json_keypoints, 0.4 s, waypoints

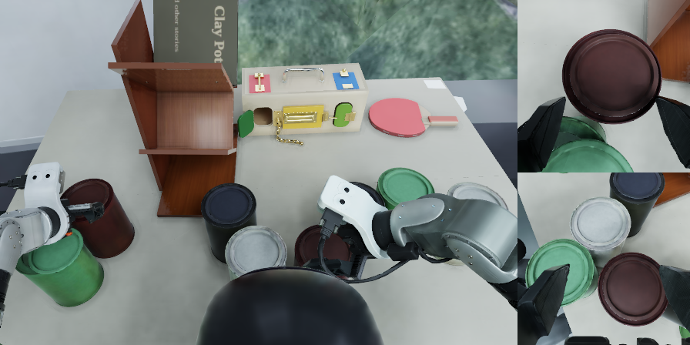R 270 -59 212, 27 66 -70, 92 -39 -1, 80. L 366 360 154, 69 9 -72, 12 -99 0, 80. Camera 7 7 674, 65 4 -76, 3 -100 -3
{"right": {"points": [237.4, -138.4, 296.4, 224.4, -39.5, 213.1, 316.1, -78.9, 211.9]}, "left": {"points": [282.8, 349.8, 239.8, 371.9, 310.4, 153.6, 359.6, 410.1, 153.8]}}

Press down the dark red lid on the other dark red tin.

{"right": {"points": [237.6, -138.4, 296.4, 223.9, -39.4, 213.0, 316.6, -78.9, 211.8]}, "left": {"points": [282.3, 348.2, 248.4, 371.8, 307.5, 163.1, 359.8, 407.6, 162.4]}}
